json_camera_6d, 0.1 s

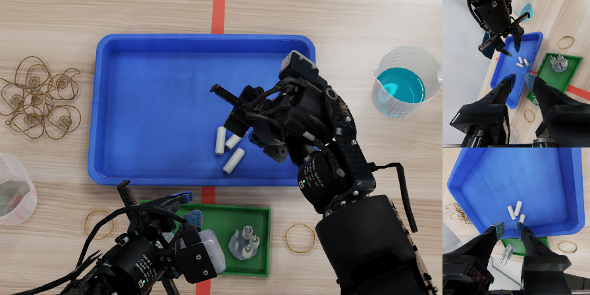R 32 -26 875, -32 5 94, 82 51 25, 22. L -36 70 767, 49 -50 72, 33 87 38, 20. Camera 900, 0 -32 -95
{"right": {"position": [0.032, -0.026, 0.875], "rotation": [0.471, -0.856, 0.211, 0.820, 0.514, 0.253], "gripper": 0.022}, "left": {"position": [-0.036, 0.070, 0.767], "rotation": [0.807, -0.055, -0.588, 0.333, 0.865, 0.375], "gripper": 0.020}}

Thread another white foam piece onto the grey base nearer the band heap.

{"right": {"position": [0.033, -0.029, 0.889], "rotation": [0.503, -0.852, 0.146, 0.841, 0.521, 0.147], "gripper": 0.023}, "left": {"position": [-0.036, 0.072, 0.767], "rotation": [0.804, -0.056, -0.591, 0.332, 0.868, 0.369], "gripper": 0.021}}
